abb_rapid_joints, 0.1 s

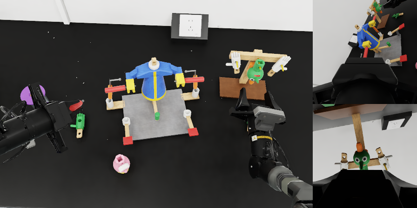R joints 1 122 -57 6 -61 5, 544 -320 141, 99 -13 2, 13 98 15, 72. L joints 3 96 -76 -67 46 -53, 447 176 259, 64 -64 -43, -72 -30 -62, 13. Camera 135 -4 824, 49 -2 -87, -3 -100 1
T_ROB_R: MoveAbsJ [0.6,121.6,-56.5,5.5,-61.2,5.4], vmax, fine, tool0;
T_ROB_R: g_MoveTo 71.6;
T_ROB_L: MoveAbsJ [3.1,95.9,-75.6,-66.7,46.3,-52.7], vmax, fine, tool0;
T_ROB_L: g_MoveTo 13.4;

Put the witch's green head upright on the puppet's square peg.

T_ROB_R: MoveAbsJ [-0.9,123.5,-59.2,4.1,-60.7,6.4], vmax, fine, tool0;
T_ROB_R: g_MoveTo 72.4;
T_ROB_L: g_MoveTo 0.0;
